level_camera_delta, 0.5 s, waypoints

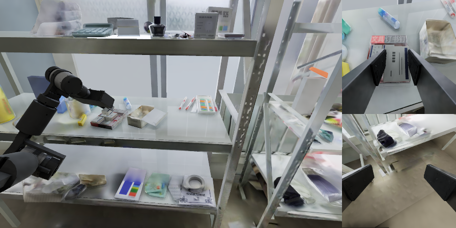R 610 685 228, 37 65 66, 87 2 -50, 86. L -310 361 726, 21 71 67, 95 1 -30, 32. Base. Head 30 29. Camera 464, 0 48 88, 100 -1 0

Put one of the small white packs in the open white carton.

R500500500500500500500 L638505532499512501494 B500500499 E499500
